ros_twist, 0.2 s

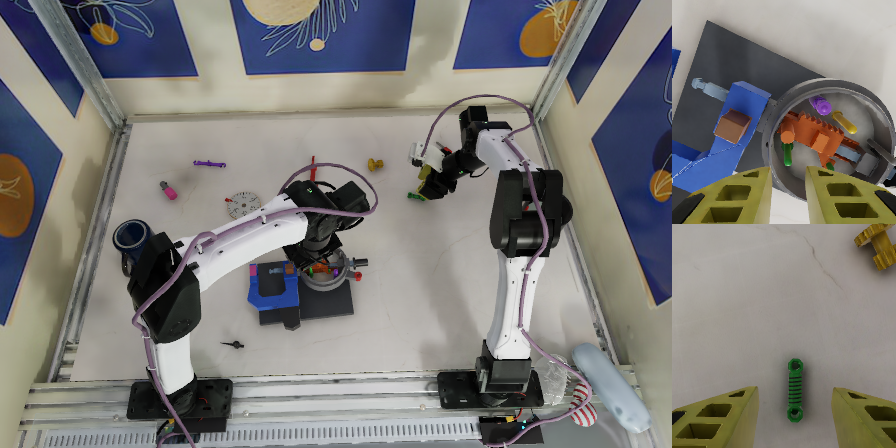R 468 -220 65, 15 56 -81, 97 -24 1, 36. L 245 48 137, 19 13 -97, 52 -85 -1, 16. Camera -175 -7 977, 51 0 -86, -3 -100 -1

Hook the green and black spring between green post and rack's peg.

right_twist: {linear: {x: 0.020, y: -0.005, z: -0.005}, angular: {x: -0.05, y: 0.02, z: -0.01}}
right_gripper: {position: 0.037}
left_twist: {linear: {x: 0.000, y: 0.000, z: 0.000}, angular: {x: 0.00, y: 0.00, z: 0.00}}
left_gripper: {position: 0.017}
